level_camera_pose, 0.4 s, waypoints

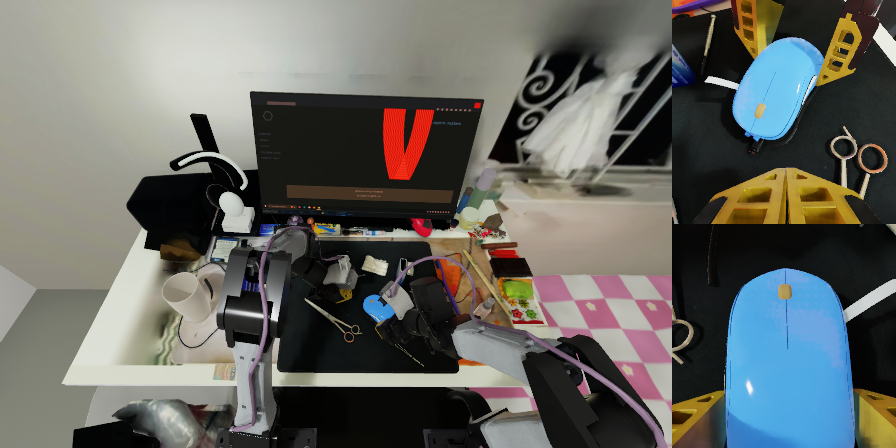R 144 777 333, -44 78 44, 71 0 71, 61. L 32 736 374, 75 62 -23, -29 0 -96, 0. Camera 812, 0 77 64, 100 -1 0
R536694333456578544571500571061 L508684343575562477471500404000

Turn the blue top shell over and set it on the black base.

R536695333455578544571500571055
